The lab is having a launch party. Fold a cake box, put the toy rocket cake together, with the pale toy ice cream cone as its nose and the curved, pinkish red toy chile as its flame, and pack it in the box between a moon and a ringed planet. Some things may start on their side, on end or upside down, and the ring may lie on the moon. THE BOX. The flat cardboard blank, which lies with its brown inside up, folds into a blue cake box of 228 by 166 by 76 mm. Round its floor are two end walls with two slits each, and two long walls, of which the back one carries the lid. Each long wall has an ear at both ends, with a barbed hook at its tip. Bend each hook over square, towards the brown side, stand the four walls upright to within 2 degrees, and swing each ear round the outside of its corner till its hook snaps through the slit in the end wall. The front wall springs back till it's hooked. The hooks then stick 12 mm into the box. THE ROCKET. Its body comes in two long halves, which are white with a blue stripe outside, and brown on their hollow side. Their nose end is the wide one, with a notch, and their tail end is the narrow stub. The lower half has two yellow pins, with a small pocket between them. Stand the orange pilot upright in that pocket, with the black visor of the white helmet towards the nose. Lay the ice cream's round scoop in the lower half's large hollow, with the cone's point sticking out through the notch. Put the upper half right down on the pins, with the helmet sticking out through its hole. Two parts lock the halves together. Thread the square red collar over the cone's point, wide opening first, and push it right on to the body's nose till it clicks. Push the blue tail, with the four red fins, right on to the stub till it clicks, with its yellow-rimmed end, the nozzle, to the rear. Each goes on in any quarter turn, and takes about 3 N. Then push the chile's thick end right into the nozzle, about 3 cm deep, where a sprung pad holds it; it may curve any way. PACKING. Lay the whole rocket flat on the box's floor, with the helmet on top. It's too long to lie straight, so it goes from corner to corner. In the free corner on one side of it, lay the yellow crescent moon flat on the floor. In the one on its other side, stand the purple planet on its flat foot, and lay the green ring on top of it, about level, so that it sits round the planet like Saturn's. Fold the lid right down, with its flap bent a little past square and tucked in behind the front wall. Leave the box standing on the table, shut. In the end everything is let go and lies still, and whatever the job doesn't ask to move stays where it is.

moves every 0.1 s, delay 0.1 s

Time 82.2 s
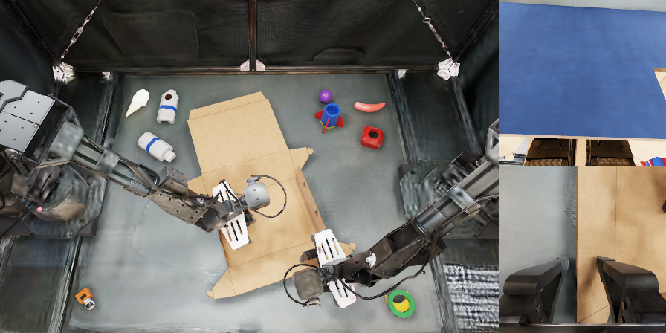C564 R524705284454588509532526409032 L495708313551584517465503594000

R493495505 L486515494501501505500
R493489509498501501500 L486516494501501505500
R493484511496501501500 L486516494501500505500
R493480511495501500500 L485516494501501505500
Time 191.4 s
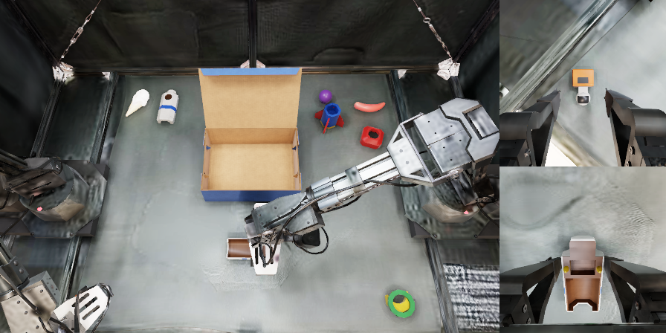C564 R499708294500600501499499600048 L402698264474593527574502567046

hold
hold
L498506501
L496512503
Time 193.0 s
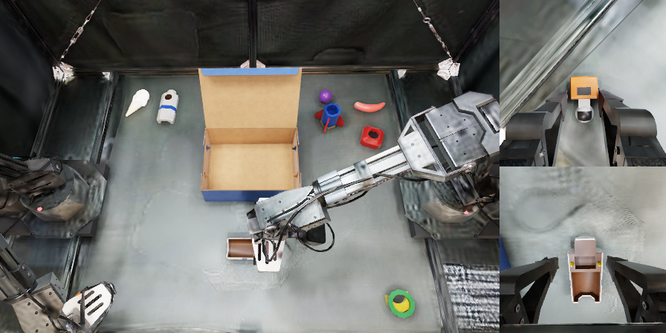C564 R502700295502600502504498600056 L399709266474593527575502566029

R517479525500522502500 L499501502501500500485
R519482526500523502500 L499500502501500500485
R518484526500523502500 L499494502501500500485
R518485526499522502500 L499487501
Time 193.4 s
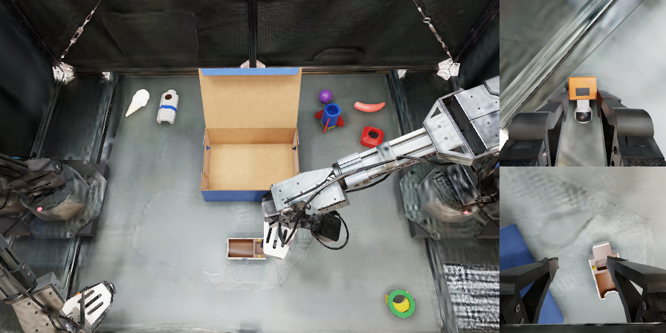C564 R509694302502600502529498596056 L399709266474593527575501566028

R518487527499522502500 L503478501498498499490
R518487526499523502500 L507470498495497498490
R519489525500523501500 L515475499491493496490
R519490524500523501500 L522483501487489495490
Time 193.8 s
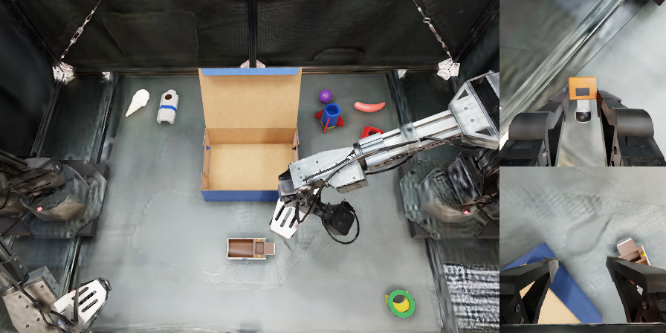C564 R516691310502600501553498585056 L399702267474593526575502567028

R519491523499522502500 L528489504484486494490
R519491523499522502500 L530491505483486493490
R518493524499523502500 L531492504484486491490
R517494523500523502500 L532493504484486490490
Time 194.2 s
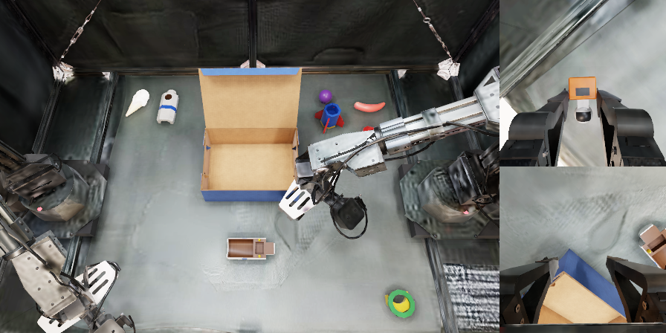C564 R523688317501600501573499568056 L407699269479598506564509576027

R517494524500523502500 L533494503484487489490
R517494523499522502500 L534494504485487489490
R518496523499522501500 L536494505486487488490
R518497522499523501500 L536493507486487487490
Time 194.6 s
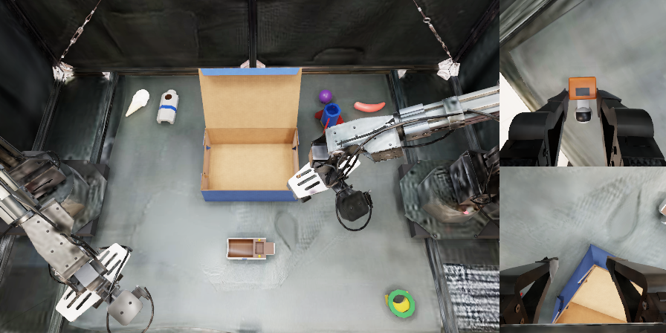C564 R530687325500600501588500547056 L417698270492599486553516584027

R518497521499523502500 L538492508487487486490
R519497520499523502500 L539492509487487485490
R518498519499523502500 L542493508488487484490
R518499519499522501500 L545494507489487483490
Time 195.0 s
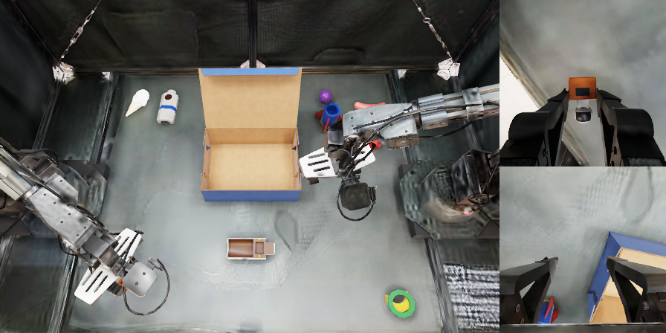C564 R536686331498600500598502521056 L428697273510595472542521588027

R517500520499523501500 L546494509491487483490
R515500521499523501500 L547493512492487482490
R514501520499522501500 L547493514493488482490
R514501519499522501500 L548494515495488482490
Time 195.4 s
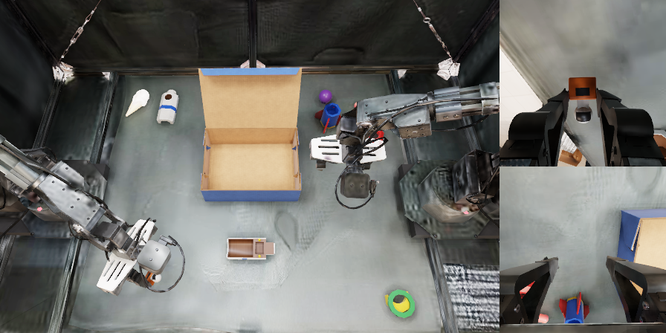C564 R542685338497600501600503495056 L442695276533588465533523591027

R510501514500515501500 L535496511497491488490
R510501513500515501500 L535498510498492488490
R511501513499516501500 L539499511499491487490
R510501513499515501500 L537499511499491488490
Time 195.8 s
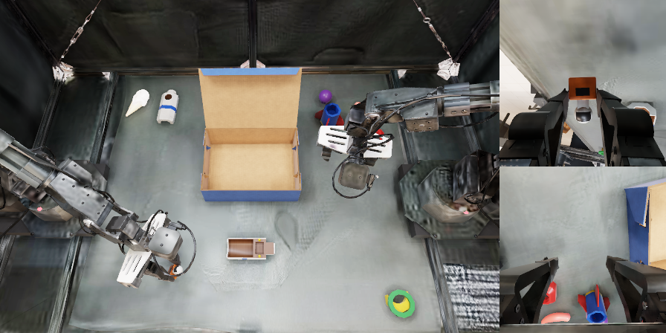C564 R547685342496600501597504476056 L454695279550580466528522594027

R511502513499516501500 L539498513500491487490
R512502513499518501500 L543497514501490485490
R511502511499515501500 L539496513500490486490
R511502511499515500500 L542494512500491485490
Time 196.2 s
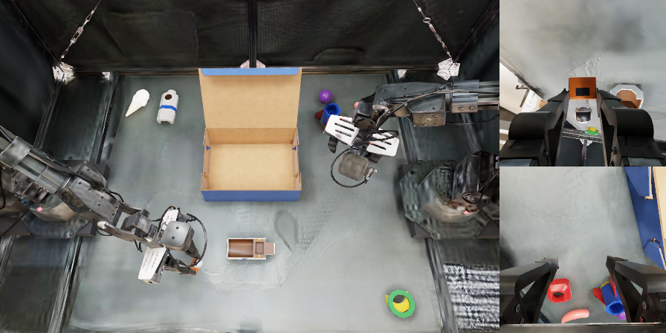C564 R551686346495600501591505459056 L465696283564572472522518596027

R511502512499517501500 L546495512502491484490
R511503511499516501500 L542495511502492486490
R511503513499517500500 L543495512503492485490
R510503514499518500500 L546496514504491483490
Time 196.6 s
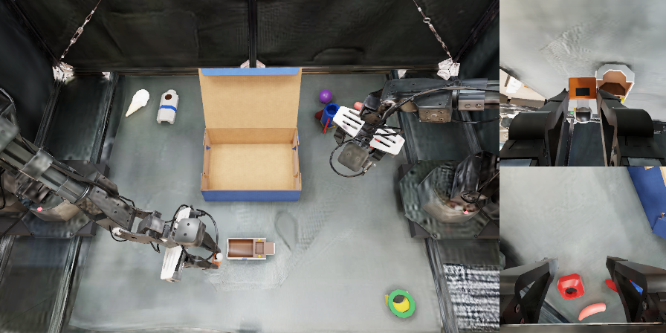C564 R555686349495600502583505444056 L477697286576562480515513598027

R509503512499515500500 L539495514504493486490
R509503513499516500500 L540495514504492485490
R511504514499518500500 L544497515505491484490
R509503512499515500500 L536496513505493486490
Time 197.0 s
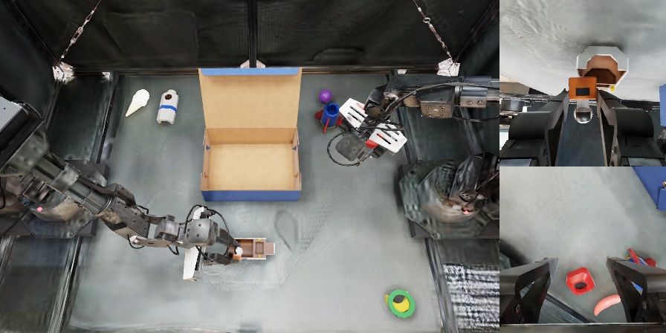C564 R558687353495600502571505430056 L489698290586551489509506599027

R510503513499516500500 L528496511504494489490
R512504515499520500500 L525496510503495490490
R514505517499523500500 L518496509502496493490
R515505517499523500500 L512494507502498495490
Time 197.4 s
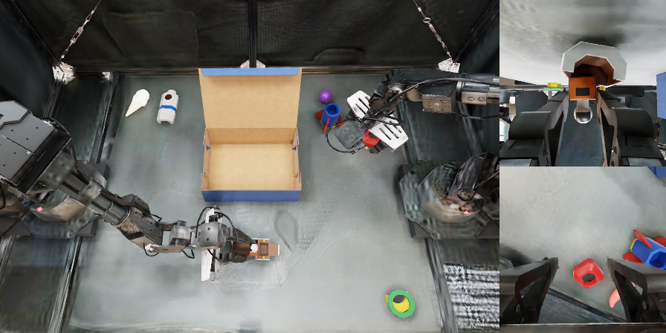C564 R562688357496600502555504417056 L496699292591541496503501600027

R516505516499523500504 L509491505501499496490
R516504516499523501500 L509491504500499497490
R516505515499523500500 L508492504
R516505515499523500500 L508493504
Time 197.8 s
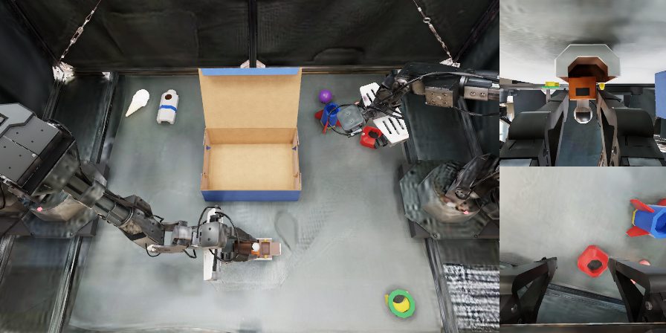C564 R568689362496600503531504405059 L497699293592540497503500600027

R515507515498522499500 L506494503
R515508517498522499500 L504495501
R515509517497523499500 L503497501
R514508516497522499500 L501498500
